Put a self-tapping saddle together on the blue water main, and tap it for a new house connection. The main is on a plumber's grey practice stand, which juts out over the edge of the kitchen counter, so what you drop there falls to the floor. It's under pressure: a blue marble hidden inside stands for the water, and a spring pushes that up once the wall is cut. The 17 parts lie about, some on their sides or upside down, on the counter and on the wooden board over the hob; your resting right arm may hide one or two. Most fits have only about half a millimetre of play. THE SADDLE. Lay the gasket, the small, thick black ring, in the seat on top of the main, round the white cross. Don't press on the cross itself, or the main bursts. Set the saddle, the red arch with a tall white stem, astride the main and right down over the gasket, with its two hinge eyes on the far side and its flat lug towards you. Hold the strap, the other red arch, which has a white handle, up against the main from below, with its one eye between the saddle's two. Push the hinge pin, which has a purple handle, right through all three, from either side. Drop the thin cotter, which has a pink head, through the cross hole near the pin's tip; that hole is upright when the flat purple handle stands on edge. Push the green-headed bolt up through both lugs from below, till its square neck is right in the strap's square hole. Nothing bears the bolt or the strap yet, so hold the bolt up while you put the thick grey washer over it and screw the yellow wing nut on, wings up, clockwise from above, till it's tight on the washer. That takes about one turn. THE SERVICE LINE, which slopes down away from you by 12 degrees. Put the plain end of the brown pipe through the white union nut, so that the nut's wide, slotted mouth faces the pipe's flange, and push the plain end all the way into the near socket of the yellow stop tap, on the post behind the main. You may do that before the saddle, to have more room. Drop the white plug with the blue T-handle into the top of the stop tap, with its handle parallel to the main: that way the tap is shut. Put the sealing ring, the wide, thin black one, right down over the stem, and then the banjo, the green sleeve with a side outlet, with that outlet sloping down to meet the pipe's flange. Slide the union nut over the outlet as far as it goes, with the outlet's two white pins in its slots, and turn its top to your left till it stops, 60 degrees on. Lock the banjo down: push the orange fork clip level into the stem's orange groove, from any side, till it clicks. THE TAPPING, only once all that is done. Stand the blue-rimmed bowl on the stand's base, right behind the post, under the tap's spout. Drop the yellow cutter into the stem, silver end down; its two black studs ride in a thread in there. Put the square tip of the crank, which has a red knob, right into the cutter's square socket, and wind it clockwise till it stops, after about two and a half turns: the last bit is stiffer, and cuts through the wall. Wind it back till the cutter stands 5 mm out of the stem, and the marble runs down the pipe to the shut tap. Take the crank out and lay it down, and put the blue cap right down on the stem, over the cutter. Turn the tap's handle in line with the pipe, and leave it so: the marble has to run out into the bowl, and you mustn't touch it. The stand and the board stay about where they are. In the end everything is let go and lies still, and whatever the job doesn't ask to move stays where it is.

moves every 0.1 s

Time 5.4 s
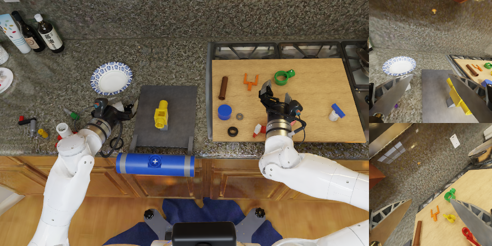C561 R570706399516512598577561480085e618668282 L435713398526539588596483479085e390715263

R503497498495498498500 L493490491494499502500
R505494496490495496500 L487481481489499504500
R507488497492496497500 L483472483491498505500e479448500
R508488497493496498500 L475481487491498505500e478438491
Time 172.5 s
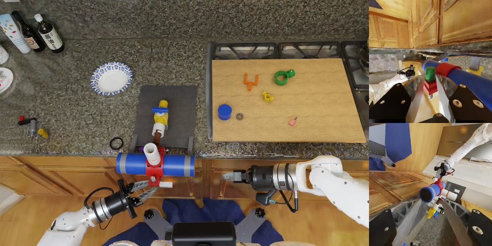C561 R520723325413547515451416476043e619653252 L461747327590501543457502590024e389701228

R517484531505496490500
R516482533505496491500
R509488522504498495500
R509489523503499495500e494486515
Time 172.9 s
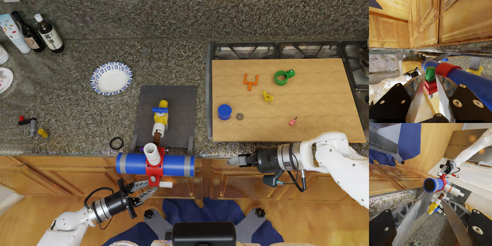C561 R526718335418555514444423469043e620655257 L461747327590501543457502590024e389701228

R512488526503497492500e488475522
R516485533504496490500
R511490523503498493500
R510489524503498494500e483474518
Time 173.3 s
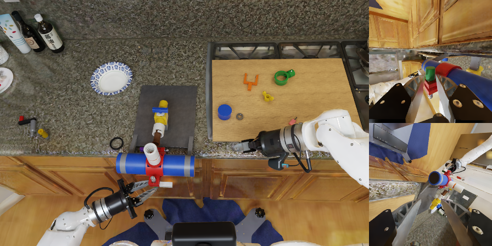C561 R530713345423563512438431464043e615647265 L461747327590501543457502590024e389701228

R513488527503497492500e476468522
R517487534504497489500
R511491522502498493500
R510490523502497493500
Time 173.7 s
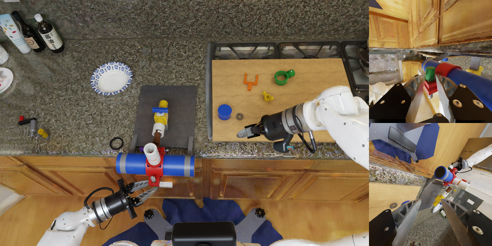C561 R535708355430571511432439459043e607638273 L461747327590501543457502590024e389701228

R513489527503496491500e472477522
R514484534505497490500e465474524
R512492521502498493500
R512496523502498493500
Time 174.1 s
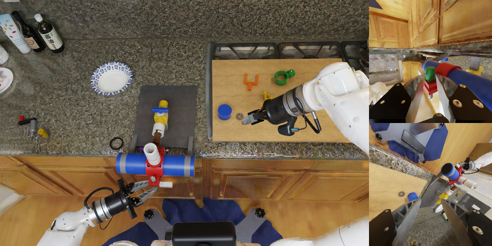C561 R539704365437577511428448453043e597631281 L461747327590501543457502590024e389701228

R513495530504496490500e469488524
R511492529504496490500e464485523
R513500529504496487500
R514506534505495485500
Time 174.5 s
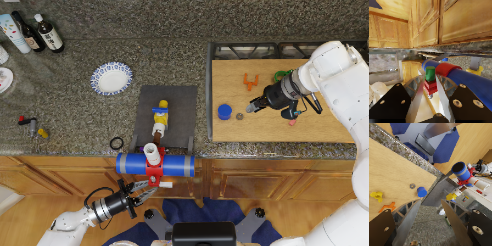C561 R544703376450586512424463446043e586628289 L461747327590501543457502590024e389701228

R506503523503497491500e472496519
R502510519504497491500e470495515
R507523522505495486500
R502532518504495486500
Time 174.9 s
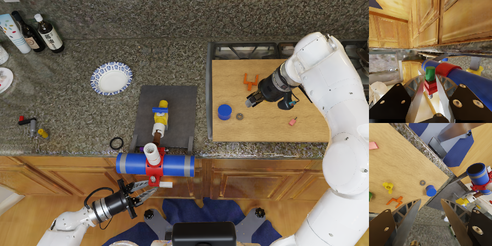C561 R546709385463592515423479439043e575627297 L461747327590501543457502590024e389701228

R497535512503496489500
R493533507503496491500e479501510
R495521504502497494500e482499506
R499518502501498494500
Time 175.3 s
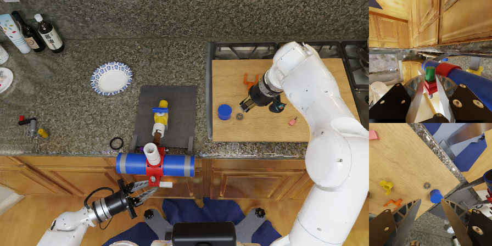C561 R543720388473595517425490435043e568628300 L461747327590501543457502590024e389701228

R500518504502498494500
R498519502501498495500
R497514503501498497500
R498511503501498497500
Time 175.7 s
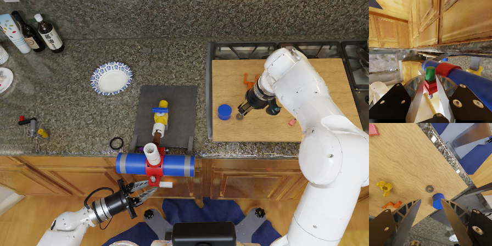C561 R543727389478596518426496433043e566629302 L461747327590501543457502590024e389701228

R498509502
R497508502501499498500
R498508502e492500502
R498507501501499498500
